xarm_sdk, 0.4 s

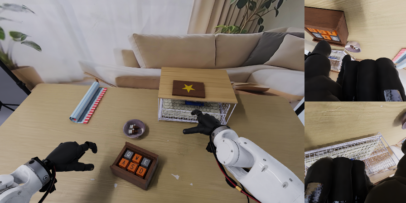R 525 -199 113, 29 73 -62, -90 42 7, 90, tips -38 -89 213, -21 -208 211, -20 -127 106, -7 -125 94, 13 -116 90. L 358 203 150, 4 -71 -71, 100 5 0, 41, tips -24 127 209, -5 177 205, -19 130 106, -5 129 94, 12 123 88. Camera 93 -24 719, 70 1 -72, 1 -100 -1
right.set_servo_cartesian([524.5, -198.8, 113.4, 173.4, 51.6, -120.1])
right.set_gripper_position(780)
right.move_thumb(-37.8, -88.9, 212.7)
right.move_index(-21.3, -207.6, 211.3)
right.move_middle(-20.3, -127.4, 106.3)
right.move_ring(-6.6, -125.2, 94.5)
right.move_little(13.5, -116.0, 89.8)
left.set_servo_cartesian([358.5, 202.7, 150.4, 179.7, 45.2, 92.5])
left.set_gripper_position(380)
left.move_thumb(-24.5, 127.3, 209.1)
left.move_index(-4.8, 176.6, 205.2)
left.move_middle(-19.2, 130.0, 105.5)
left.move_ring(-4.6, 128.6, 94.2)
left.move_little(12.0, 122.7, 87.7)

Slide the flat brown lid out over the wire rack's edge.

right.set_servo_cartesian([547.3, -174.9, 206.6, 171.4, 44.7, -123.4])
right.set_gripper_position(798)
right.move_thumb(-37.3, -89.2, 212.8)
right.move_index(-20.9, -207.1, 211.3)
right.move_ring(-6.7, -125.3, 94.4)
left.set_servo_cartesian([358.4, 202.7, 150.3, 179.6, 45.2, 92.5])
left.set_gripper_position(372)
left.move_thumb(-24.5, 127.2, 209.1)
